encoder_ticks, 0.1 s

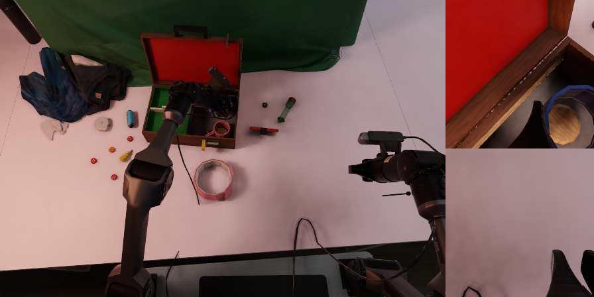R joints -8 68 -51 2 61 -4, 243 -325 169, 30 -3 -95, -11 -99 0, 20. L joints -15 142 -126 -29 49 52, 554 32 69, 37 -50 -79, -82 -57 -2, 54. Camera -2 56 903, 42 -1 -91, -7 -100 -2
1956,2819,1471,2074,2740,1997,20,1874,3668,612,1723,2608,2635,54

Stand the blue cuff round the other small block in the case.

1956,2819,1471,2074,2740,1997,20,1876,3667,634,1709,2591,2651,47
